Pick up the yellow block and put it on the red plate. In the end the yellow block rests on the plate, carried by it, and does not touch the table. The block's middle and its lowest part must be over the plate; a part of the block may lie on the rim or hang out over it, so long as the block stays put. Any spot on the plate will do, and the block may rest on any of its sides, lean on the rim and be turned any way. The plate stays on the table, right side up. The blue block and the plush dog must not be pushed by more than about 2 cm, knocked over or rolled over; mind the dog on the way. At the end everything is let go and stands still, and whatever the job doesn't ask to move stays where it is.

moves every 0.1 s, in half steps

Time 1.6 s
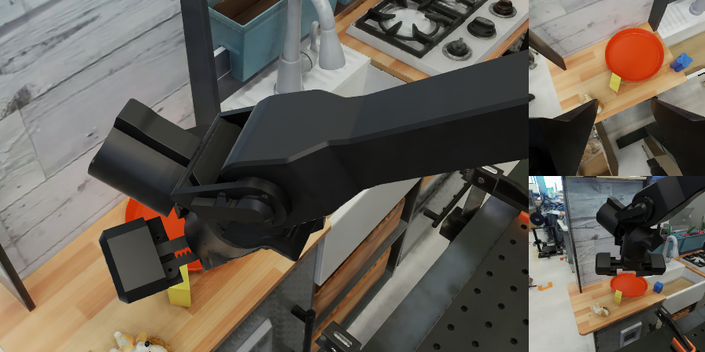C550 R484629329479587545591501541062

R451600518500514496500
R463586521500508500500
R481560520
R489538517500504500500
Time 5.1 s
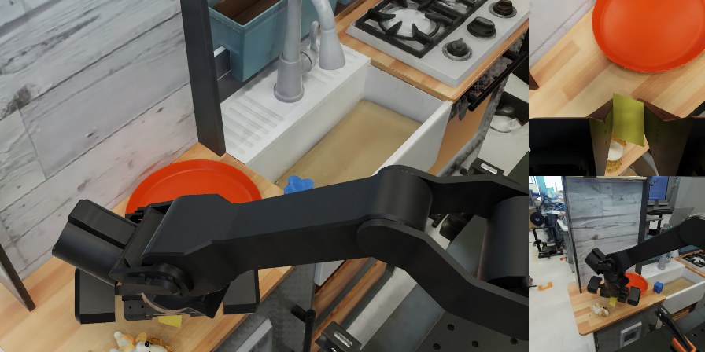C550 R472659336483590541598511517021

R523446568501460492490
R522462572504448491490
R521484568506442492490
R523494568508442492490
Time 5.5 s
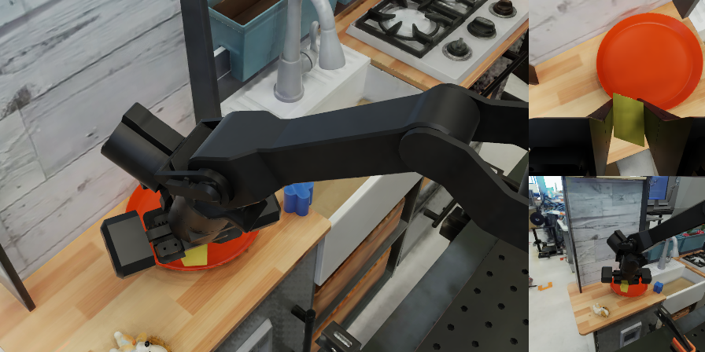C550 R477653350474590534586506550021

R522506572512442497490
R522518572517442496490
R519534562514456497490
R515546547511470500490
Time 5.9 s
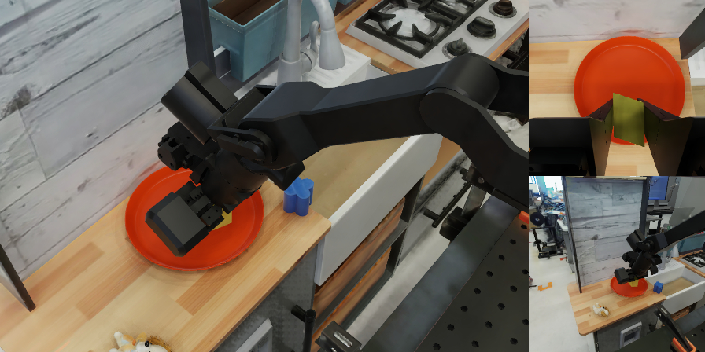C550 R481657363464588531564500577021

R507540525504486500490
R503530512
R501514503
hold
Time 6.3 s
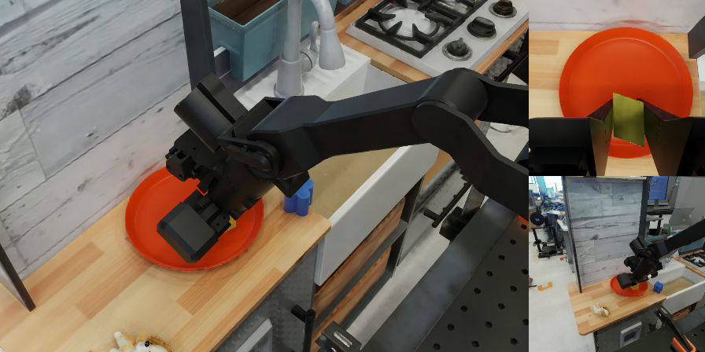C550 R482662365462588530561499580021

hold
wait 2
R500502500
R498506499
R498508499
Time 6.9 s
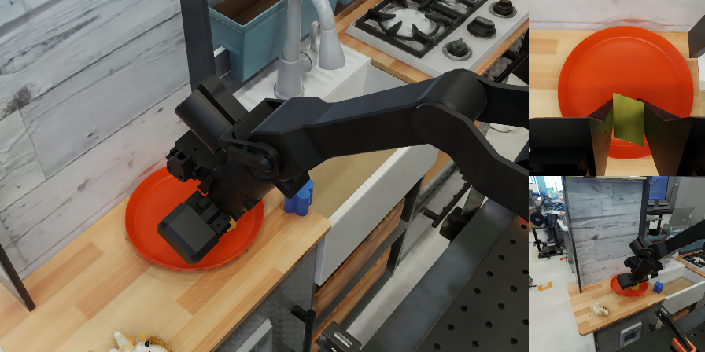C550 R482663365462588530561499579021

R502512501
R499506502
R499506502
R502510501
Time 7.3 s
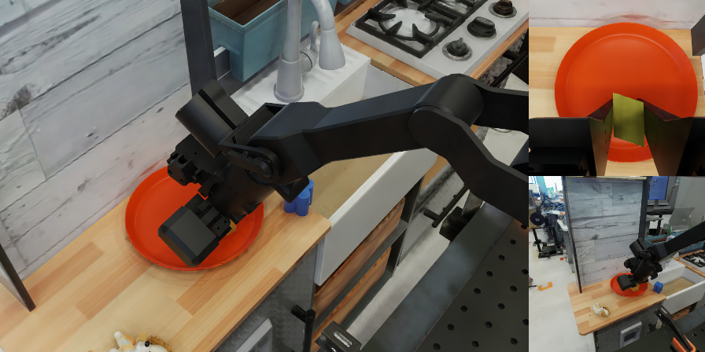C550 R482664365462588530561499579021

R500510500
R502510501
R500510500
R499508502
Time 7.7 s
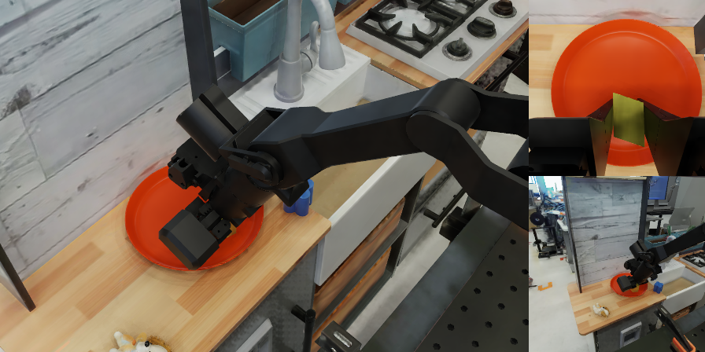C550 R482666365462587530561499579021

R502510501
R503512499
R503516499
R500500500
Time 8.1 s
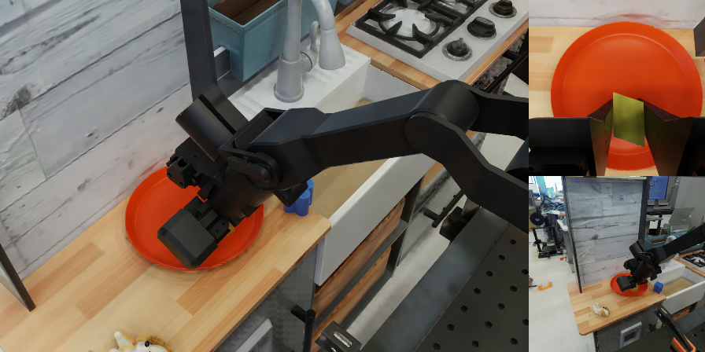C550 R481666365461587531561499579021

R500500500500500500490
hold
hold
R503504499
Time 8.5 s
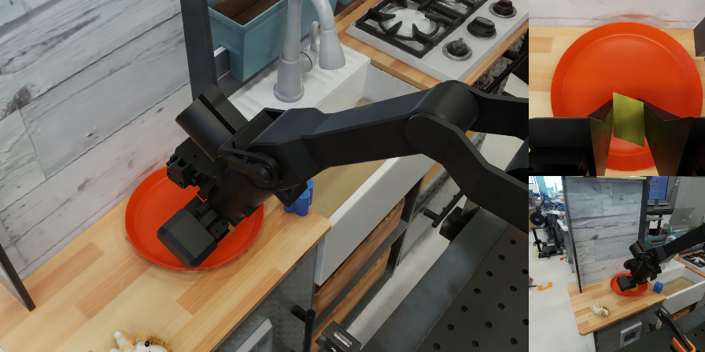C550 R481666365461587531561499579021

R503504499
R500504500500500500514
R500502500500500500514
R502502501500500500513
R500502500
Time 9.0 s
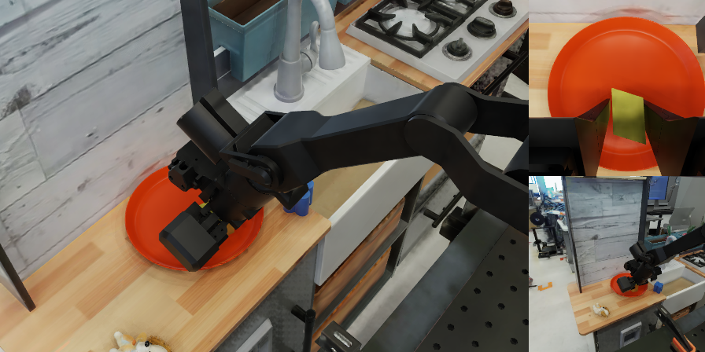C550 R482667365462587530561499579033

hold
R499496502
hold
hold
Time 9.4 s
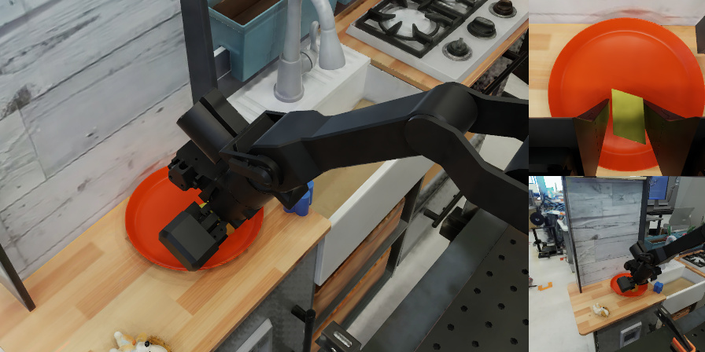C550 R481667365461587530561499579034

R503488497500500500517
R507478494500500500517
R514456487500500500507
R521440485
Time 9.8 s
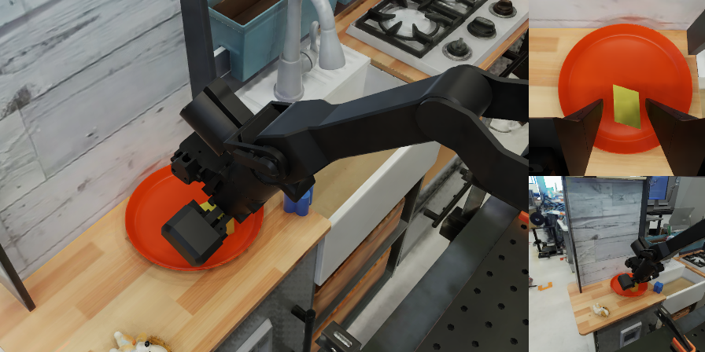C550 R483661364461587530561499579050

R526426480
R526420480
R521440485
R515462489
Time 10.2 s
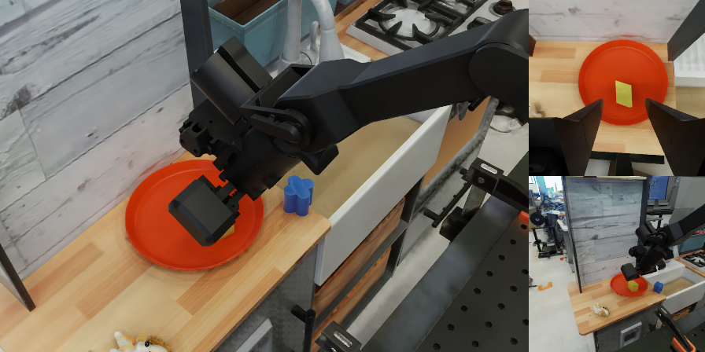C550 R487647361461587531561499579050

R508484492
R502496496
hold
hold
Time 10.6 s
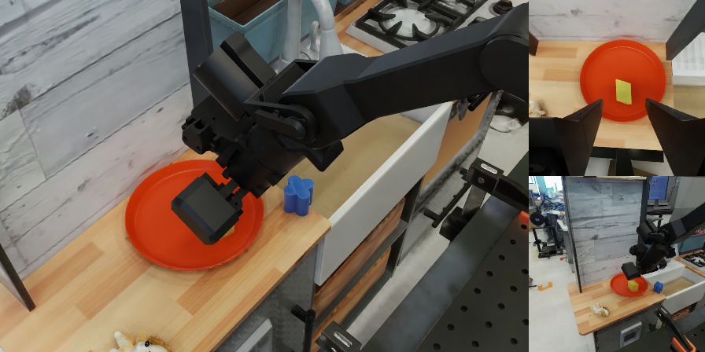C550 R488646360461587531561499579050

hold
hold
hold
hold
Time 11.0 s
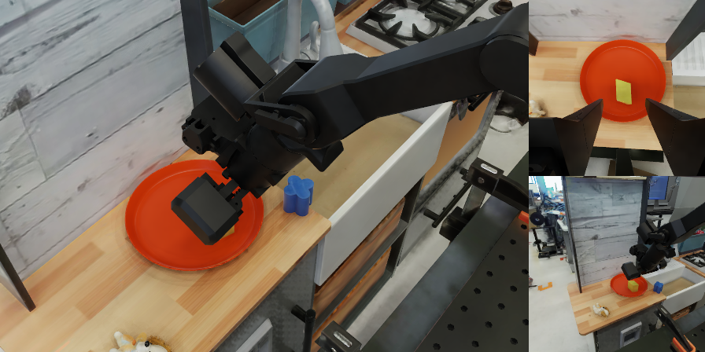C550 R488646360461587531561499579050

hold
hold
hold
hold
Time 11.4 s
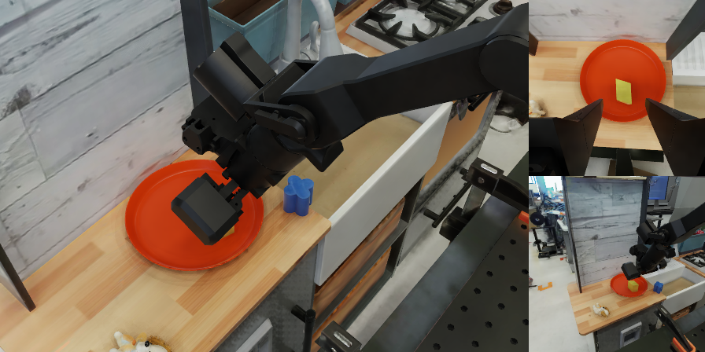C550 R488646360461587531561499579050

hold
hold
hold
hold
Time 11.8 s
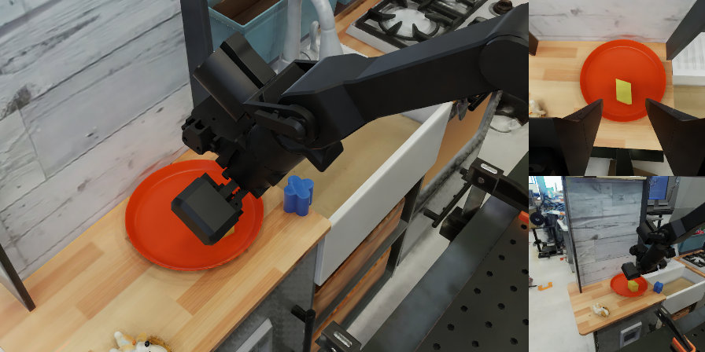C550 R488646360461587531561499579050

done
